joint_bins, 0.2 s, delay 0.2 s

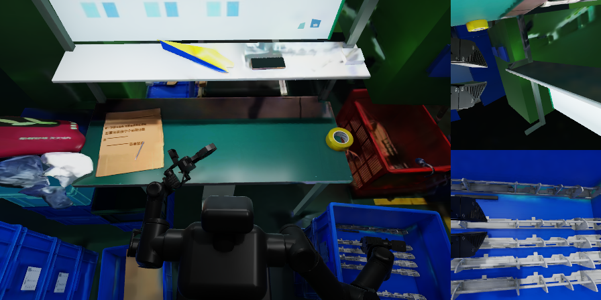R joints 41 -37 -52 -74 -116 34 -46, 111 -740 -188, 18 -25 -95, -98 7 -20, 16. L joints -2 22 3 -109 112 49 -8, 465 66 202, 49 -82 31, -35 14 93, 24. Camera -126 -4 1182, 51 1 -86, 2 -100 0

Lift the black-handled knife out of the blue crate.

123 127 130 131 125 128 128 36 128 128 128 128 128 128 128 57
